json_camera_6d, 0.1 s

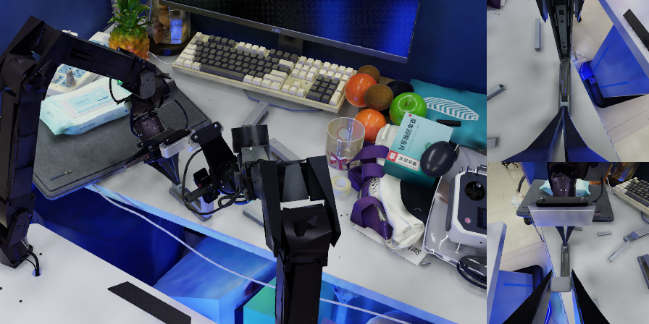R -77 30 1301, -55 1 84, 74 -45 49, 23. L -138 34 1400, 43 89 17, -74 46 -49, 0. Camera 1024, 0 -73 -69
{"right": {"position": [-0.077, 0.030, 1.301], "rotation": [-0.385, -0.891, -0.242, 0.745, -0.455, 0.489], "gripper": 0.023}, "left": {"position": [-0.138, 0.034, 1.400], "rotation": [0.508, -0.085, -0.857, -0.745, 0.456, -0.487], "gripper": 0.000}}

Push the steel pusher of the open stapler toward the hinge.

{"right": {"position": [-0.057, 0.055, 1.292], "rotation": [-0.401, -0.893, -0.206, 0.745, -0.448, 0.494], "gripper": 0.018}, "left": {"position": [-0.140, 0.036, 1.403], "rotation": [0.514, -0.075, -0.854, -0.746, 0.451, -0.489], "gripper": 0.000}}
